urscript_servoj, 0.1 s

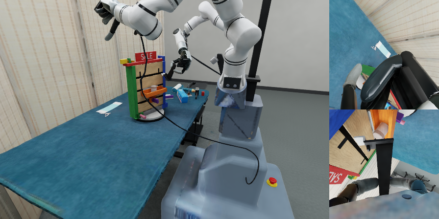R joints 86 -54 -4 -74 -157 81 -50, 323 -23 310, 59 69 -42, -78 35 -52, 18, tips -2 97 118, -15 113 148, -15 87 76, -34 79 72, -51 80 66. L joints -58 -27 9 -93 82 78 0, 500 292 507, 64 -28 -72, 47 -60 65, 85, tips 6 72 142, 17 148 151, 21 87 84, 37 78 73, 54 80 67. Camera 1 906 486, 34 -85 -40, -93 -37 -1
servoj([1.5003, -0.9462, -0.0729, -1.2837, -2.7467, 1.4185, -0.8795]) # right
rq_move(211) # right
set_thumb([-0.002, 0.097, 0.118]) # right
set_index([-0.015, 0.113, 0.148]) # right
set_middle([-0.015, 0.087, 0.076]) # right
set_ring([-0.034, 0.079, 0.072]) # right
set_little([-0.051, 0.080, 0.066]) # right
servoj([-1.0115, -0.4639, 0.1654, -1.6166, 1.4390, 1.3695, 0.0022]) # left
rq_move(46) # left
set_thumb([0.006, 0.072, 0.142]) # left
set_index([0.017, 0.148, 0.151]) # left
set_middle([0.021, 0.087, 0.084]) # left
set_ring([0.037, 0.078, 0.073]) # left
set_little([0.054, 0.080, 0.067]) # left

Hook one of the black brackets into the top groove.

servoj([1.5105, -0.9898, -0.0727, -1.1941, -2.7610, 1.4706, -0.8655]) # right
rq_move(255) # right
rq_move(38) # left
set_thumb([0.006, 0.073, 0.141]) # left
set_index([0.018, 0.148, 0.151]) # left
set_ring([0.037, 0.078, 0.072]) # left
